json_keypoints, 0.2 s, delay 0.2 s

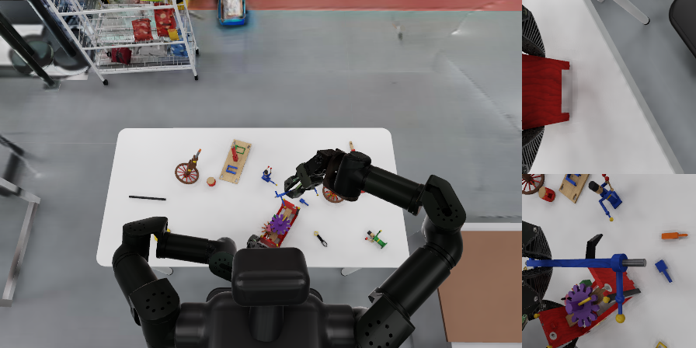R 426 -75 189, -13 46 -88, -93 -35 -5, 8. L 274 -15 37, 43 -25 -87, 50 86 0, 74. Camera 29 1 1346, 37 1 -93, 1 -100 -1
{"right": {"points": [441.2, -130.1, 294.2, 438.5, -69.6, 189.6, 412.6, -79.5, 188.3]}, "left": {"points": [221.3, 14.6, 140.9, 297.2, 25.2, 37.3, 249.8, -56.0, 36.9]}}

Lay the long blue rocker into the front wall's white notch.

{"right": {"points": [410.1, -113.8, 298.4, 383.6, -60.3, 193.9, 368.0, -72.7, 193.4]}, "left": {"points": [221.1, 14.6, 140.8, 286.8, 7.5, 37.2, 260.2, -38.2, 36.9]}}
